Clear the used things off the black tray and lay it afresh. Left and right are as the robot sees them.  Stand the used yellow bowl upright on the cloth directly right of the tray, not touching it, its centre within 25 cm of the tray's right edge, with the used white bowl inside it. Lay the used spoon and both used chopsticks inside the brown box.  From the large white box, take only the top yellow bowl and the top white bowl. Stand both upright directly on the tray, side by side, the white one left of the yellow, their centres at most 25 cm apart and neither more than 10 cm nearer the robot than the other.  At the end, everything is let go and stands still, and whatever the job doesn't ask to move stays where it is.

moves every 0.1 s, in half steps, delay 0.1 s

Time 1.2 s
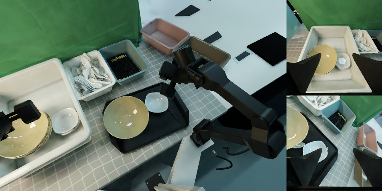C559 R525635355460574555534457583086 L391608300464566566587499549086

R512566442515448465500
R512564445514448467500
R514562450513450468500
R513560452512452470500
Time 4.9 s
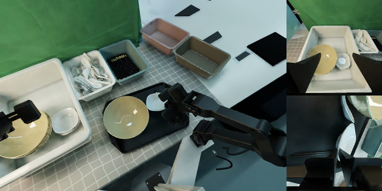C559 R530671336461584537440446559003 L391608300464566566587499549086

R466392479
R441408462
R436430460499500502498
R442444465
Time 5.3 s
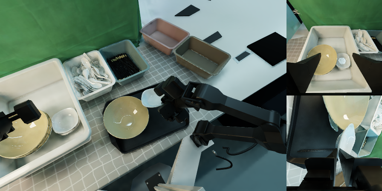C559 R522649331461584537440446559003 L391608300464566566587499549086

R467470482
R488488493
hold
hold
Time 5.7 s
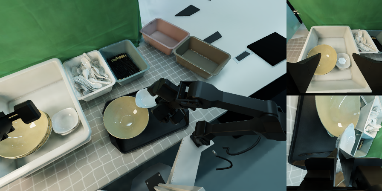C559 R517644327461584537440446559003 L391608300464566566587499549086

hold
hold
R483502497498494499498
R443512482495474493498
R400530465493454487498
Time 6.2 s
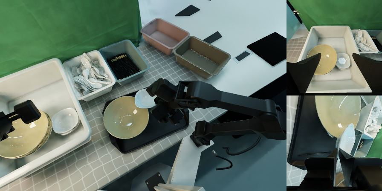C559 R514645327461585535437448557003 L391608300464566566587499549086

R380544449492442486498
R390550443492446489498
R425538458495462493498
R470518481497484496498
